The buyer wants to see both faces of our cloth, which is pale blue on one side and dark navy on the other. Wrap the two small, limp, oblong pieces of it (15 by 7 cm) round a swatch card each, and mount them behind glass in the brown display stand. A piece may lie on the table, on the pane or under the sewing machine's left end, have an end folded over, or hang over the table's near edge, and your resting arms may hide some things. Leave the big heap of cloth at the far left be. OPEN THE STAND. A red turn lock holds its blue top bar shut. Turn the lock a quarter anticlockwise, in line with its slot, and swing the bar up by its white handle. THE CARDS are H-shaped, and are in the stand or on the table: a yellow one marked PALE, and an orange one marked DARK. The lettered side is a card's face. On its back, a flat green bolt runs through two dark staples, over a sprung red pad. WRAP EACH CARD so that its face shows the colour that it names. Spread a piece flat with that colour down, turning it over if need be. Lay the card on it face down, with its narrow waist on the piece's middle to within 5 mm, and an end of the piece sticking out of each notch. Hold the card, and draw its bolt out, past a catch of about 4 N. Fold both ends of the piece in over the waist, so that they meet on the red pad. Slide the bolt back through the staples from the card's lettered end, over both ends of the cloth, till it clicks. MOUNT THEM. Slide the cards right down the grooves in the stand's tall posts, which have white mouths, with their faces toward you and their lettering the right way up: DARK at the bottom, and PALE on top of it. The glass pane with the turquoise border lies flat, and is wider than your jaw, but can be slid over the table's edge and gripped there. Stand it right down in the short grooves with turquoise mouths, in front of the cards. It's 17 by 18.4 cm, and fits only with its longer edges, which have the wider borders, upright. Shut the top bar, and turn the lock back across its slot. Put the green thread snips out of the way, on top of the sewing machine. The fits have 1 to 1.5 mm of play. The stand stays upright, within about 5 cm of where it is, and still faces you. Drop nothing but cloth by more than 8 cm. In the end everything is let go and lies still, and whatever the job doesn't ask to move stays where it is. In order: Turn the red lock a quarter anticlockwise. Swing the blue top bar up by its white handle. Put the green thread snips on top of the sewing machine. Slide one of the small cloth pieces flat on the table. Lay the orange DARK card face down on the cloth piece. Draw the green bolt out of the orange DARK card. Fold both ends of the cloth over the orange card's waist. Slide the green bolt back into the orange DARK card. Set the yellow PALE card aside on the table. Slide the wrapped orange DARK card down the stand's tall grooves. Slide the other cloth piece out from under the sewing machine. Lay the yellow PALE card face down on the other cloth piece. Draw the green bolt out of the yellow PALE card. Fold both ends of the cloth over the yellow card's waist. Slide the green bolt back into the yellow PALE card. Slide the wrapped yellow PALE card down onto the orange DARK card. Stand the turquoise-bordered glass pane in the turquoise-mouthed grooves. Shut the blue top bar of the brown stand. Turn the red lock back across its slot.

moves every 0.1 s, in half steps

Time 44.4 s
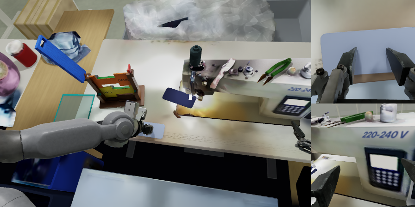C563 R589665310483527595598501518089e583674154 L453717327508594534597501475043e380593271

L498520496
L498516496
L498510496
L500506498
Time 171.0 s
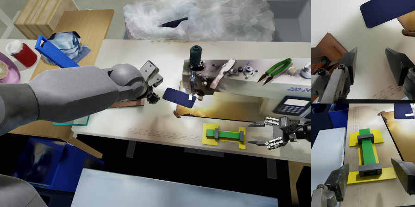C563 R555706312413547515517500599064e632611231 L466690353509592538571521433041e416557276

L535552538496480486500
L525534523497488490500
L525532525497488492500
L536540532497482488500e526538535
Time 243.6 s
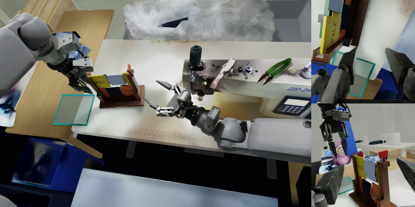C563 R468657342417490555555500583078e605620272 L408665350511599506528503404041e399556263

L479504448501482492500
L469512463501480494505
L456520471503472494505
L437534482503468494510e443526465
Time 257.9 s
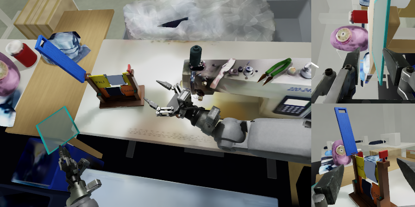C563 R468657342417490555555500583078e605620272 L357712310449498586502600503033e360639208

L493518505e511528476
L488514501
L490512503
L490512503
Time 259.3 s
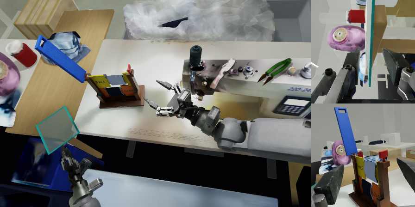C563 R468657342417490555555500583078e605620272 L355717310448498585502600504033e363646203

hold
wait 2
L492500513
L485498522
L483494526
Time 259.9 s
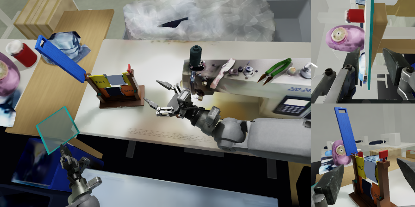C563 R468657342417490555555500583078e605620272 L354717312448499585502600503033e363646204

L490496515
L492498513500502502500
L492498513e503508494
L490498515e505508493
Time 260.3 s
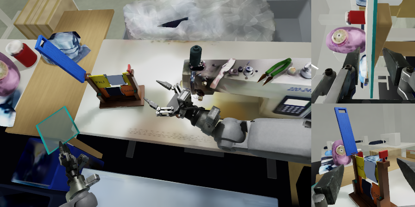C563 R468657342417490555555500583078e605620272 L351717316449498586501600503033e363646204

L489500509
L491502511
L494498515
L495498509
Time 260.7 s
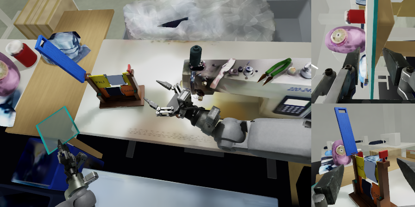C563 R468657342417490555555500583078e605620272 L349717318448498586501600503033e363647204

hold
hold
hold
hold
L502500502500500502466
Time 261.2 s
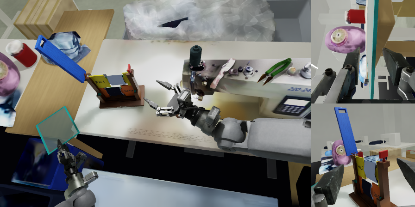C563 R468657342417490555555500583078e605620272 L349717318448498586501600503033e363647204

L502500502500500500466
L502500500500500500476
L500500500500500500495
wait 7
R500510500500500498500 L500472500
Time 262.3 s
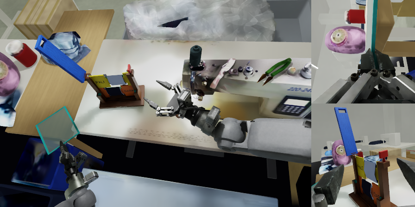C563 R468657342417490555555500583078e605620272 L349717318448499585501600502004e363646205

R500520500 L502444500
R500526500498500496500 L511426505498502500496
R500528498498500496500 L519428506496504499496
R500526498498500496500 L537438504485508494497
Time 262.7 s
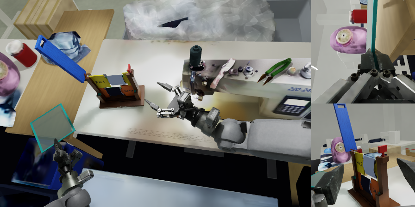C563 R468661342417492555555500583078e604621272 L350705317449503586502600498004e358630209

R502528498498500496500 L551444504474510489496
R502528498497500494500 L567446506468514488496
R500528498495500495500 L575446507468516488497
R500526498 L575448505468516488496
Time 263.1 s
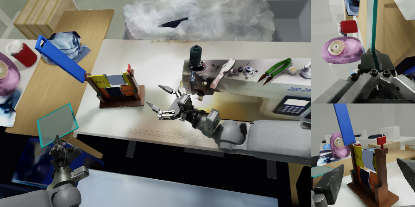C563 R469666342417495555556500583078e604622272 L360695318456526586509596475004e360595230

R500526498498498496500 L570452499466514488497e586312608
R500530498 L567446502466514488496e604318578
R500528498498500496500 L567448504464516488496
R500528496 L561446507466512488496
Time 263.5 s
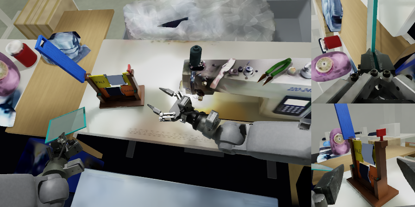C563 R469671342417497555555500583078e603623273 L373687318467552579514585449004e379561243

R500526498498500496500 L558442511469512490497
R500518498 L538460511485508494497
R500518498498500496500 L534458518485508496496
R500522498 L546462512472508489497
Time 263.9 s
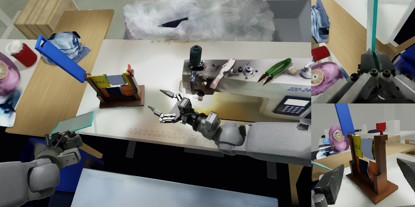C563 R469674342417500555555500583078e603624273 L382681318476569568516572433004e395544239

R500518498 L535454526485508494497
R500510498 L530454531487508496497
L543460523475508491497
L534456532485508496497
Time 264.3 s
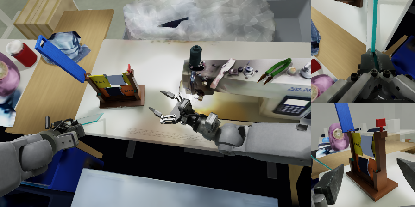C563 R469676342417500555555500583078e603624273 L390675321483580558515560422004e407535233

L531454539485508496496e524486481
L544458529475508491497e523488489
L535452540485508494497
L532452544485508496496
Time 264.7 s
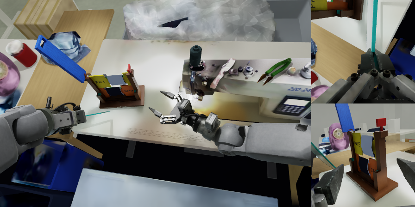C563 R469676342417500555555500583078e603624273 L397668325490588545514547413004e412533232

L543458535477508491497
L537460540485508494497
L533460542483508494496
L545460535475510491496e497512541
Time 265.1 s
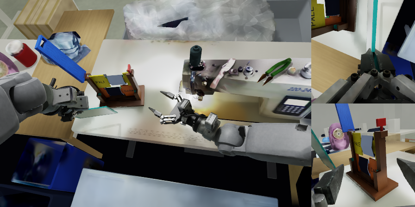C563 R469676342417500555555500583078e602624273 L405662329497595530511530405004e415533237

L535460542483508494497e492514535
L536458546483506492496
L545460537475508491496
L537464540483508492497
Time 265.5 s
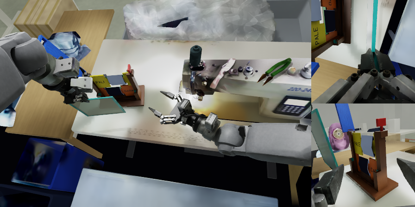C563 R469676342417500555555500583078e602624273 L413656335504599514507514401004e416536247

Re499490504 L534466550485508494497
Re499490504 L537470552479508493496
L530476549487506496496e497534557
L511490559e490534548
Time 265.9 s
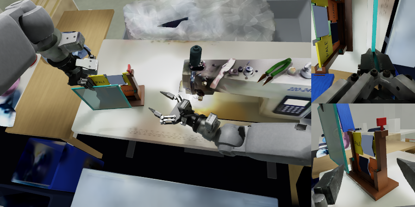C563 R469676342416500555555500584078e602624273 L419652342507600503503503400004e417541257

L506502566
L507506570500500498496
L505506560
L502504552
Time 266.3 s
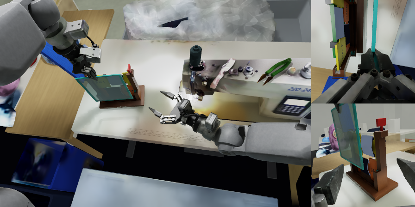C563 R469676342417500555555500583078e602624273 L419653355508600502503502400004e418549268

L503504540
L503500528
L505500522
L503500522
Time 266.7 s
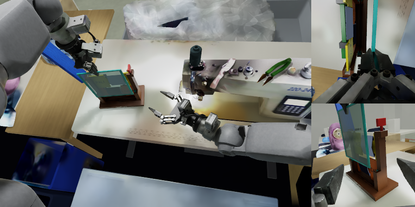C563 R469676342417500555555500583078e602623273 L419654360508600502504502400004e419553272

L504500520e494518515
L504498518e494516513
L504498518
L502500518
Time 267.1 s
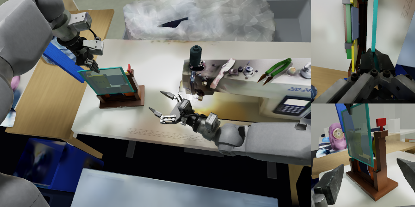C563 R469676342417500555555500583078e602623273 L419655363507600502503502400004e418555275

L502500516
L503498510
L505496505
L504496501
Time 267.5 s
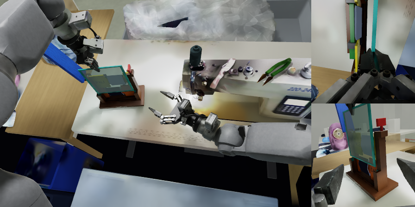C563 R469676342417500555555500583078e602623273 L419655365507600502504502400004e419557276

L504498501
L504498501
L504498501
L504496500
L502498500
hold
L500504500
L498508502
L498514502
L498518502
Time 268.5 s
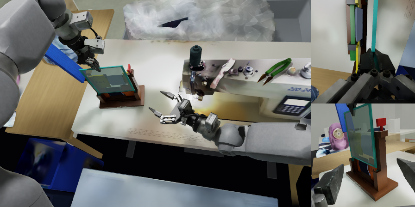C563 R469676342417500555555500583078e602623273 L419656365508600503503502400004e419557277

L498518500
L498518498
L498514498
L496514499
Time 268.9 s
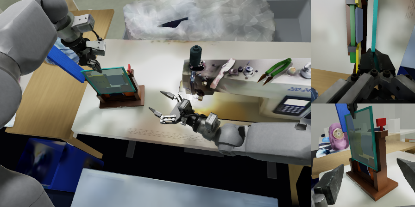C563 R469676342417500555555500583078e602623273 L420658366508600503503502400004e419558278

L496516499
L496514499
L498518498
L500500500
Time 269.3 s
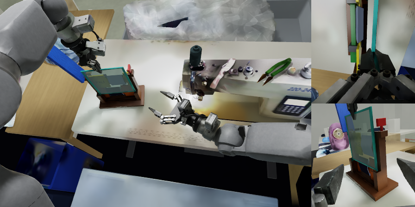C563 R469676342417500555555500583078e602623273 L419659366508600503503503400004e419558278

hold
hold
hold
L498492500
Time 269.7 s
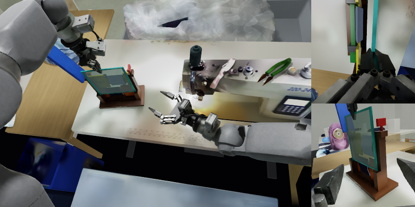C563 R469676342417500555555500583078e602623273 L419659365508600502503502400004e419558278

L496482500
L496472500
L496468502
L498484502
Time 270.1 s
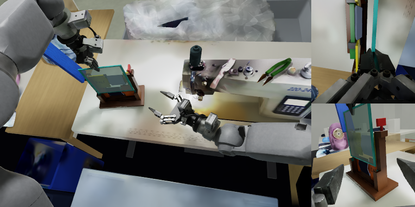C563 R469676342417500555555500583078e602623273 L419655365508600502503502400004e419557277

L500504502
L500510500
L500508498
L500504498
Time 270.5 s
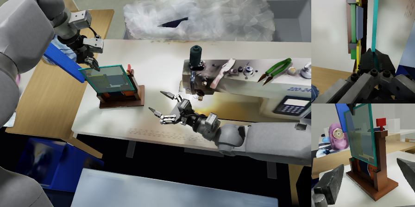C563 R469676342417500555555500583078e602623273 L419655366508600503503502400004e419557277

hold
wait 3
L498504500
L498508500498500502496
L498512500
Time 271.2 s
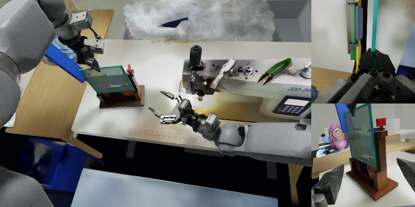C563 R469676342417500555555500583078e602623273 L419657365508600502503502400004e419558277

L498512500
L498512502
L498514502
L500510498
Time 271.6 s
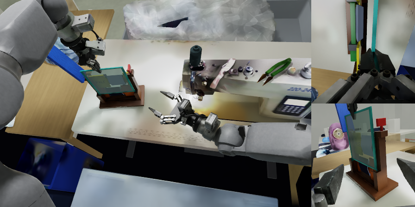C563 R469676342417500555555500583078e602623273 L419659366507600502503502400004e419559278

L500512498
L498512500
L498510498
L498512498
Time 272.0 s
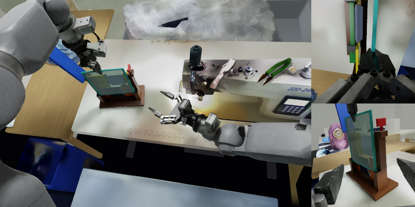C563 R469676342417500555555500583078e602623273 L419661366507600502503502400004e419559279

L498514498
L498512498
L500512498
L500514500
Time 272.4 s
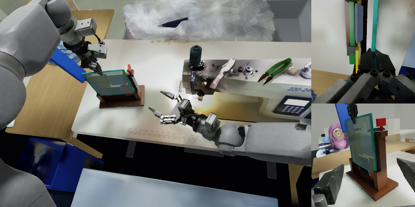C563 R469676342417500555555500583078e602623273 L419663366507600502503502400004e419560279

L500512498
L500506498
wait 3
L498504498
L498508498
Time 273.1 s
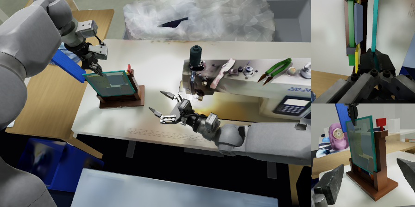C563 R469676342417500555555500583078e602623273 L419664366507600502503502400004e419560279

L500514498
L500516498
L500516498
L500514498
